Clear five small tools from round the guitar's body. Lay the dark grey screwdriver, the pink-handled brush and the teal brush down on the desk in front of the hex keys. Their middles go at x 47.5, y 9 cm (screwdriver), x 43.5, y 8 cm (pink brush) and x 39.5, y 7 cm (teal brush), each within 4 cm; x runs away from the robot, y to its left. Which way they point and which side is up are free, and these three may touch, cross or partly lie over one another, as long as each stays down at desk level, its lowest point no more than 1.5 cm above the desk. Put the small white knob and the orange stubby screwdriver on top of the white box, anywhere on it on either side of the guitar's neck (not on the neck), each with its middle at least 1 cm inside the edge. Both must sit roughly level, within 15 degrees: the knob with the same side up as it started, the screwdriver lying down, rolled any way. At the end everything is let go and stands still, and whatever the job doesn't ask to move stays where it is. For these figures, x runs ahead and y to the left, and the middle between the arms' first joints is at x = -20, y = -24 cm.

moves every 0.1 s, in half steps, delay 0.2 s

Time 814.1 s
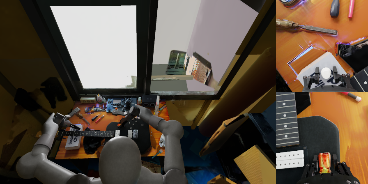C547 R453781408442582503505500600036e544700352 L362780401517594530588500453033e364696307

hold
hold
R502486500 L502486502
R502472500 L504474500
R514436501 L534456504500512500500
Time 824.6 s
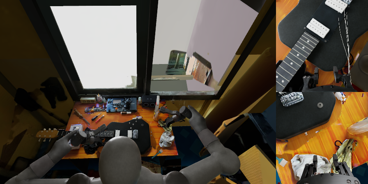C547 R549759398452587515530500595036e603691311 L437768364542585531561499421035e358700286

L647502481502508494500
L645500483502508496500
L647498487504508494500
L647498487504508494500
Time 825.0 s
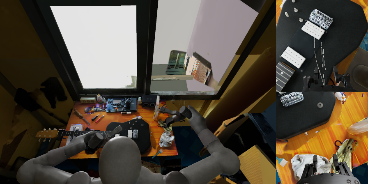C547 R549759398452587515530500595036e603691311 L466768361545584532559499419035e366706308

L643498487502506494500
L645498487502506494500
L643500489504506496500e622548580
L643506487504506496500e629554562
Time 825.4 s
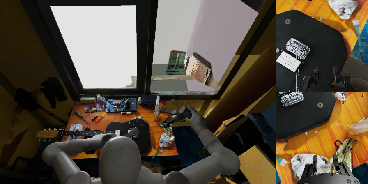C547 R549759398452587515530500595036e603691311 L499768359550580533555500417035e389715331

L645510485502506494500
L637524488502506494500
L629538490502504496500
L601548489500504498500
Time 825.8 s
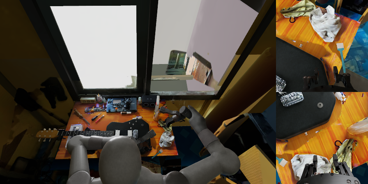C547 R549759398452587515530500595036e603691311 L528771357554577533552500415035e412724341

L578550492e571542489
L544540498500500498500e541536486
L526528493
L510514500
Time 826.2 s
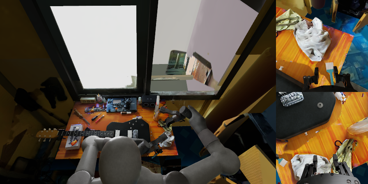C547 R549759398452587515530500595036e603691311 L542779356556576532550500414035e426729341

L504504498
hold
hold
hold
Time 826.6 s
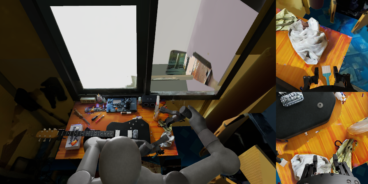C547 R549759398452587515530500595036e603691311 L543780356556576532551500414035e428731340

L500512500500502500500
L502524498
L502546498
L502560498500502502500
L500552496
L498536498e499524486
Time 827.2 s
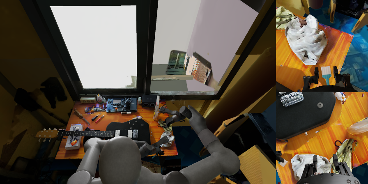C547 R549759398452587515530500595036e603691311 L544790355556576532549500413035e428734339

L498518500e497522488
L498510498
L498504504500500500465
L496504504500500500465
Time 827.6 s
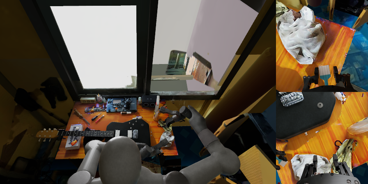C547 R549759398452587515530500595036e603691311 L544793355556576531549500413035e428736337

L496502504500498500476
L496502504500498500476
L496502504500500502476
L496502502
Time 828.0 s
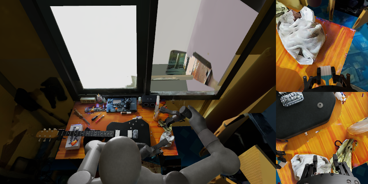C547 R549759398452587515530500595036e603691311 L545793355557576531549500413024e428736337

L496502504
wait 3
L498488502
L498472502
L490434506
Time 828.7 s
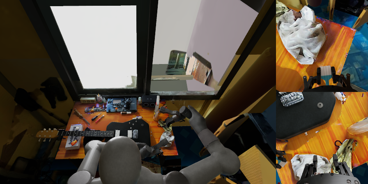C547 R549759398452587515530500595036e603691311 L544793355556577531549500413024e428735338

L481404511500498496490
L450402534502494496490e450484504
L422412548502494498490e426480501
L399442561502490498490
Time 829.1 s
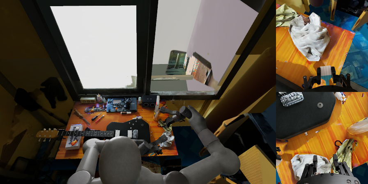C547 R549759398452587515530500595036e603691311 L537778358555577532550500414024e421732339

L389464567504490496490
L383486565502490498490
L381490568502490500490
L381494566500490500490
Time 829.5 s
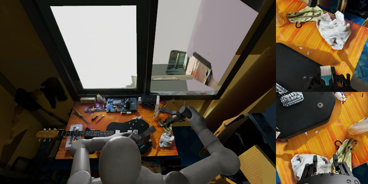C547 R549759398452587515530500595036e603691311 L514771371553577536556500417024e402727336

L381494568502488498490
L381494568502488498490
L381494566502490500490
L381492570502488500490
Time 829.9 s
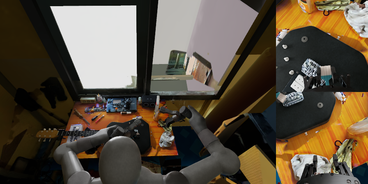C547 R549759398452587515530500595036e603691311 L490771385551577539562499421024e385721327

L381494570502488500490
L381496570502488500490
L381496568500488500490
L381496568500490500490
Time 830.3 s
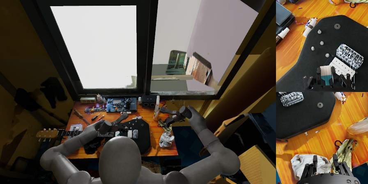C547 R549759398452587515530500595036e603691311 L464771399547577543568500427024e374715319

L381496570502490500490
L381506570502488500490e491500486
L383514569502488500490e498508494
L391530561500490498490
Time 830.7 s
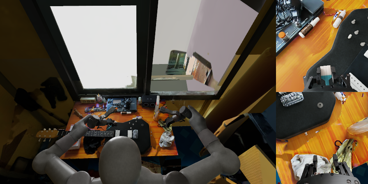C547 R549759398452587515530500595036e603691311 L439771413543577547573500432024e370711316

L397540559500490500490
L424548546500494500490
L448548536502496500490
L471538521
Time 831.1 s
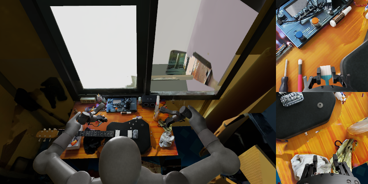C547 R549759398452587515530500595036e603691311 L416780426540576550578500438024e371713317

L488528509
L502512504
L506506500
L510500500
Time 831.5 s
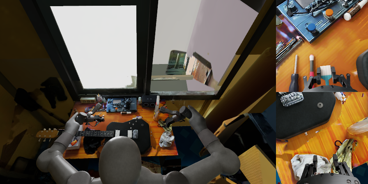C547 R549759398452587515530500595036e603691311 L412784428539577551579500439024e373714318

L510500500
L510500500
L510500500
L508500500
L506500500
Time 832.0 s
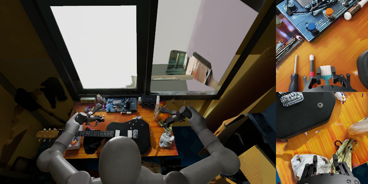C547 R549759398452587515530500595036e603691311 L412784428540576551579500438024e373714319

hold
hold
hold
L504512500
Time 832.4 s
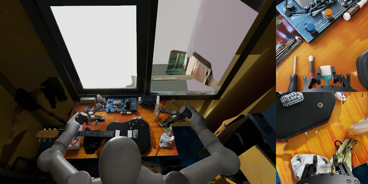C547 R549759398452587515530500595036e603691311 L413785428540576551578500438024e374715319

L506522498
L500536498
L498544500
L498534500
L498518500
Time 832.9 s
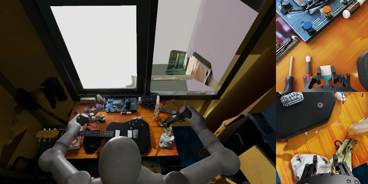C547 R549759398452587515530500595036e603691311 L414791428540576551578500437024e375717320

L496506502500498500514
L496502500500498500512
L496500502500498500510
hold
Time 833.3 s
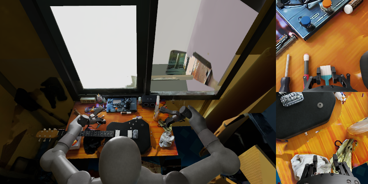C547 R549759398452587515530500595036e603691311 L414793428540576551578500438033e375718320

hold
hold
L498486500
L498474500
L498440502
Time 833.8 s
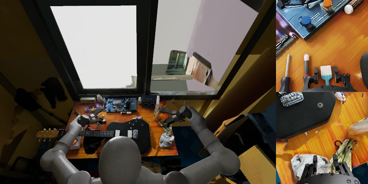C547 R549759398452587515530500595036e603691311 L414792427540577550579500438035e375717319

L498414502
L500408506
L502416504
L502442502
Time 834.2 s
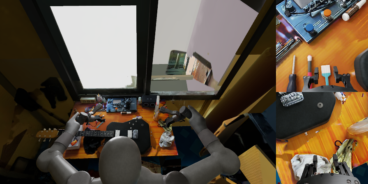C547 R549759398452587515530500595036e603691311 L413779427539577551579500439035e373713318

L500460502
L500482500
L500490502
hold
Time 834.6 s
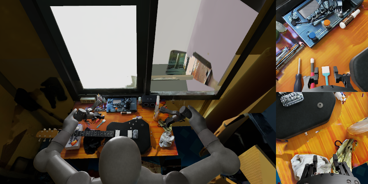C547 R549759398452587515530500595036e603691311 L413771428539577551579500438035e371710318

hold
hold
hold
hold
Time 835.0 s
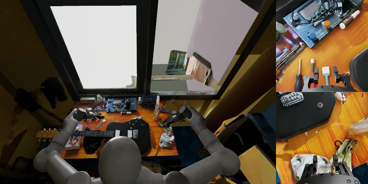C547 R549759398452587515530500595036e603691311 L414771428540576551579500438035e371710318

hold
hold
hold
hold
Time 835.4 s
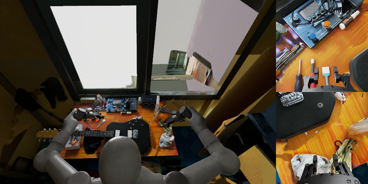C547 R549759398452587515530500595036e603691311 L414771428540576551579500438035e371710318

hold
hold
hold
hold
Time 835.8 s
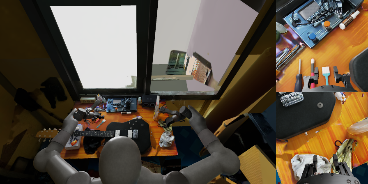C547 R549759398452587515530500595036e603691311 L414771428540576551579500438035e371710318

done
